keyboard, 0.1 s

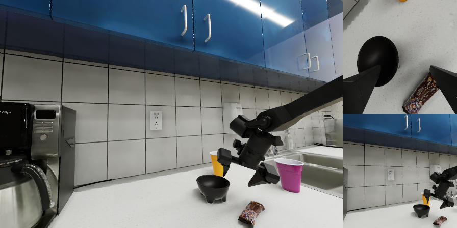R 233 204 484, -22 84 49, 92 34 -17, 86. Camera 286, 0 -8 100, 100 2 0

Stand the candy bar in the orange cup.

> d9 f2 s8 k8 e6
